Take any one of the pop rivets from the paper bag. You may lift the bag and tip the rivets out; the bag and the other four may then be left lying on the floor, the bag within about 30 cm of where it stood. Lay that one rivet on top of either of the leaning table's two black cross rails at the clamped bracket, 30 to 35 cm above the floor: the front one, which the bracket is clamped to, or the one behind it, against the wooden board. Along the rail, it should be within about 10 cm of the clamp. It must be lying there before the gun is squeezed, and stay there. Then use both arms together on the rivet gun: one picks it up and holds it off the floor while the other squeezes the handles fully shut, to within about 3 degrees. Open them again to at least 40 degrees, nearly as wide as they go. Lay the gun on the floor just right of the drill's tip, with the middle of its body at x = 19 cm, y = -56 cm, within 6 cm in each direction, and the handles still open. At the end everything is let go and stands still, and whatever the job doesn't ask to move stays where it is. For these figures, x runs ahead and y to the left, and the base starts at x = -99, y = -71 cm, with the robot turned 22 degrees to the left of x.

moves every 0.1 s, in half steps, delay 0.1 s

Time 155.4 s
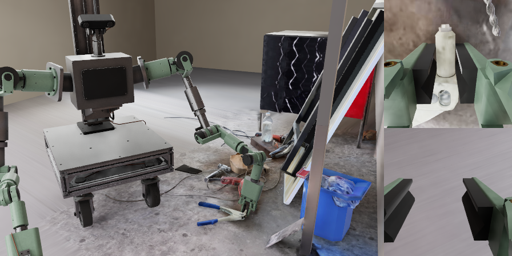C520 R375707446536567435412502453044e304664566 L563752623485599509584517448016e524657671 E500537

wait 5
L507476472503512490490
L512450441504526480490
L509442430505530475490
L504444431505528475490
L497446432502530476490
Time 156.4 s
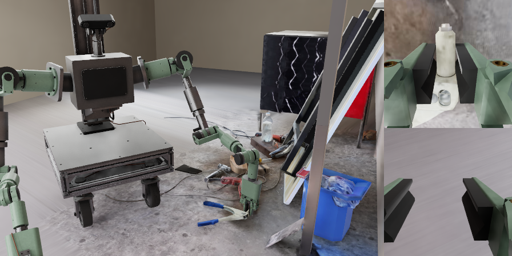C520 R375707446536567435412502453044e304664566 L565742611505599514574506433016e522657666 E500537

L492446432499530477490
L485446437497530476490
L479446438497530476490
L473448442497528477490
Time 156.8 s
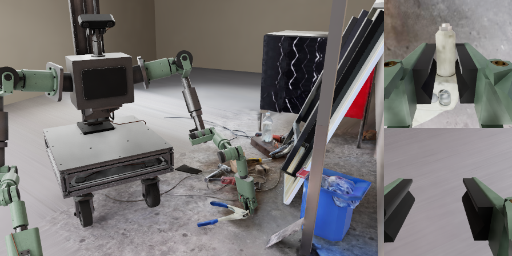C520 R375707446536567435412502453044e304664566 L563730596526596509556492418016e517657662 E500537

L469450444495530476490
L462452449494530478490
L459452454492530477490
L456454460490530476490
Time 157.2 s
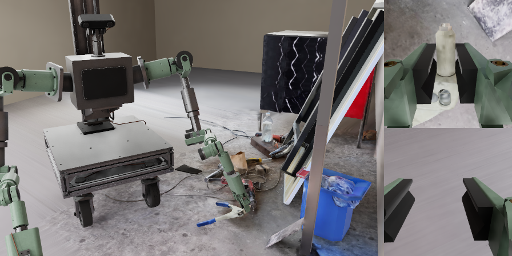C520 R375707446536567435412502453044e304664566 L555719584543590496534479408016e512659663 E500537

L451456464491530479490
L449458469490530481490
L448458474488530480490
L445460483487530479490
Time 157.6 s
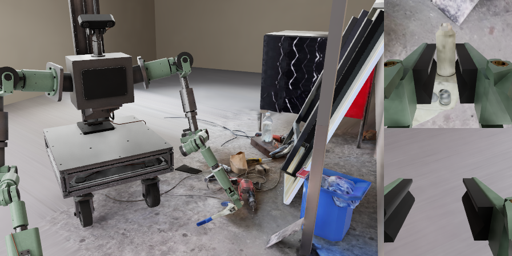C520 R375707446536567435412502453044e304664566 L544709577554581478509468406016e508661669 E500537

L444464490486530481490
L453456485486526483490
L465444481488524484490
L496424466493514492490
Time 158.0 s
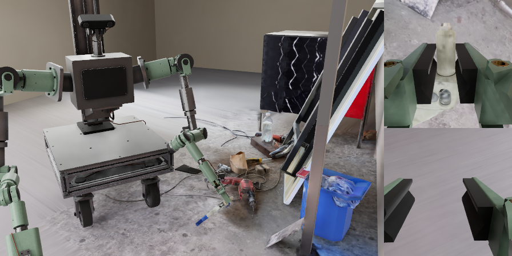C520 R375707446536567435412502453044e304664566 L534699573557571458486458410016e507662675 E500537

L524412454
L518442467
L503484490
hold
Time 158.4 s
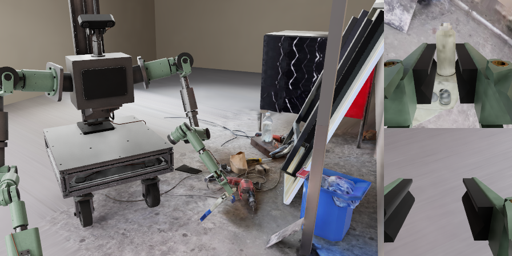C520 R375707446536567435412502453044e304664566 L536688566556570456483457411016e510661669 E500537

hold
hold
hold
L496498491e500498488
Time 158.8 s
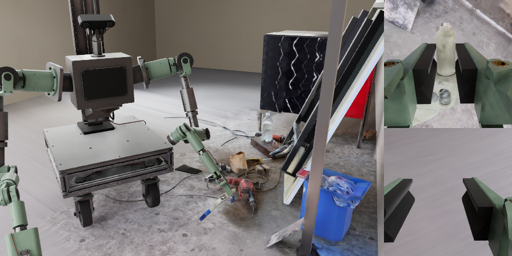C520 R375707446536567435412502453044e304664566 L536688567557570457484458411016e510661668 E500537

L479492463501506503490e500492466
L455484427500512504490e501484436
L436470396497516505490e500474409
L420454373499520506490e499460387
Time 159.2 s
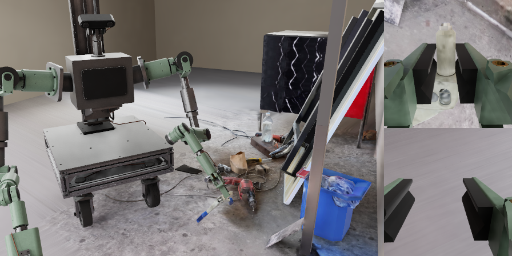C520 R375707446536567435412502453044e304664566 L528686554551572453478458412016e510656656 E500537

L407438359499524506490e495444369
L396420353497526505490e493426364
L393402356499526502490e488408361
L391384362498524499490e481390361
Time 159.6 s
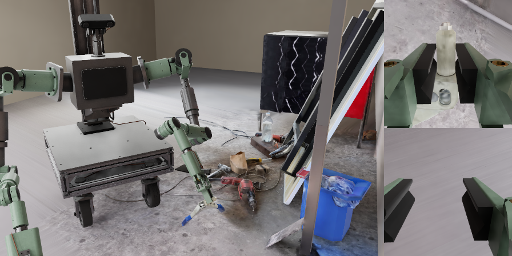C520 R375707446536567435412502453044e304664566 L507671523539574445464457417016e508641630 E500537

L394370374498522499490e475378372
L397364393499520497490e469368387
L406358409497518496490e467364404
L417362427497514494490e465368423
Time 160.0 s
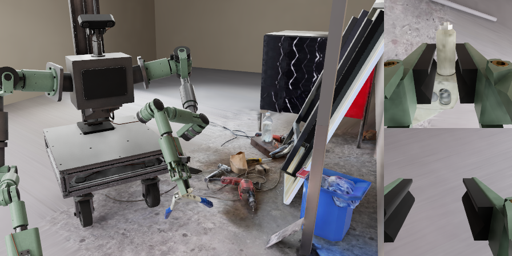C520 R375707446536567435412502453044e304664566 L485643499531573439451457424016e502616605 E500537

L429368442497510494490e463374438
L441382458497508496490e467388457
L454400472497506496490e471408470
L466426483e478432481
